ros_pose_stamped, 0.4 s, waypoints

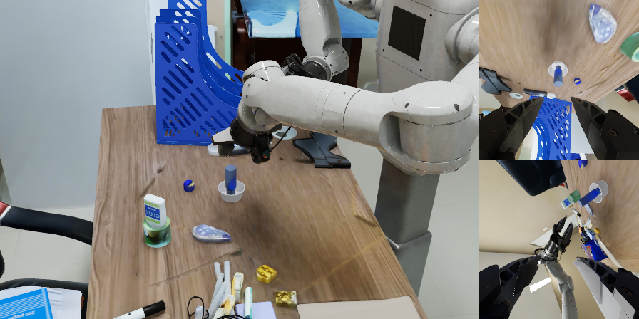R 192 -203 205, 82 56 6, -29 51 -81, 64. L 362 -139 147, -5 -57 -82, 100 -8 0, 50. Camera 886 844 862, -40 -73 -55, -88 47 0
right_pose: {position: {x: 0.1921, y: -0.2026, z: 0.2046}, orientation: {x: -0.480, y: 0.489, z: -0.128, w: 0.717}}
right_gripper: {position: 0.0638}
left_pose: {position: {x: 0.3616, y: -0.1394, z: 0.1474}, orientation: {x: 0.702, y: 0.645, z: -0.223, w: 0.204}}
left_gripper: {position: 0.0495}

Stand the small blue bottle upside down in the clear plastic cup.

finished: true
